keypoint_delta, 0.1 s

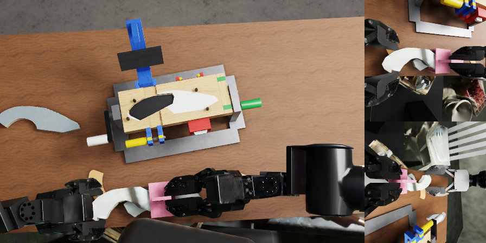R -24 967 31, -81 57 -8, -10 0 99, 7. L -178 1004 11, 51 86 6, 12 0 -99, 53. Camera 1266, 0 98 20, 100 0 0

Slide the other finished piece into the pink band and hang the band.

R500500500499500504500500496 L514499502499501513502501487
